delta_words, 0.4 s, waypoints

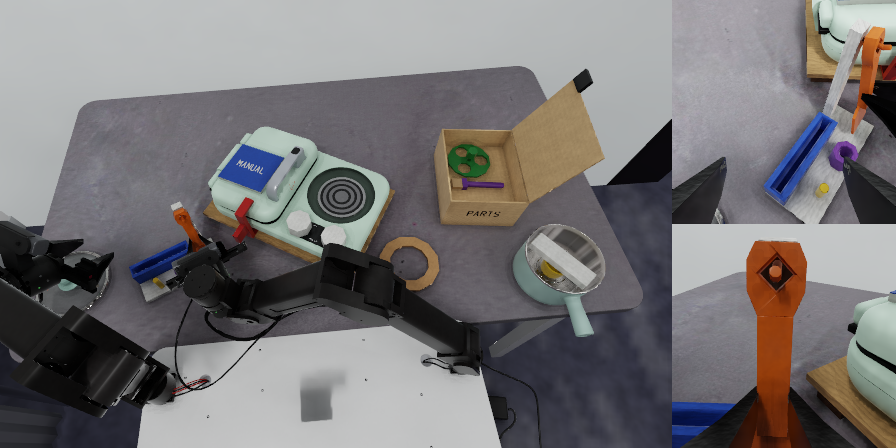R -310 761 396, -51 19 84, 85 1 52, 18. L -463 666 327, 31 61 72, 92 0 -40, 71. Camera 865, -1 87 50, 100 1 0

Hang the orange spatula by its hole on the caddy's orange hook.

R left 2 up 2 away 1 tipaway 1 tipleft 1 open 16 L right 0 tipaway 0 open 1
